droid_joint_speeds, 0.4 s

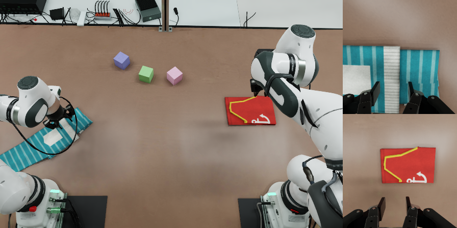R joints -30 -35 44 -144 27 115 -4, 380 -398 261, 0 1 -100, 2 -100 -1, 41. L joints -36 -6 29 -168 8 162 -57, 327 477 47, 0 -2 -100, 67 -74 1, 54. Camera -147 -15 1145, 44 -1 -90, 1 -100 2

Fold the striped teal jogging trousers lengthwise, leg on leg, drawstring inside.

[0.00, 0.00, 0.00, 0.00, 0.00, 0.00, 0.00, 0.55, -0.06, 0.14, -0.01, 0.01, -0.26, 0.11, 0.18, 0.39]
